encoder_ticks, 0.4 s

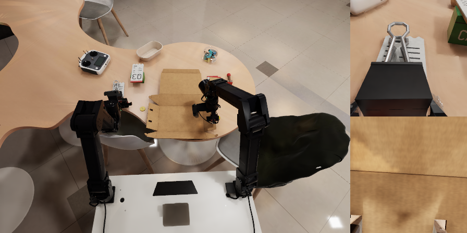R joints 17 117 87 -61 9 -68, 372 -216 33, -1 -15 -99, 100 -6 0, 62. L joints -3 124 49 58 -8 -3, 520 313 19, 93 11 -34, 12 -99 0, 56. Camera -145 12 875, 53 -3 -85, -5 -100 1
2245,3375,3034,1354,2150,1269,62,2014,3459,2606,2712,1961,2016,56

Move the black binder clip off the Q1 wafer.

2260,3350,2999,1363,2143,1326,58,2101,3417,2626,2654,2032,2036,49
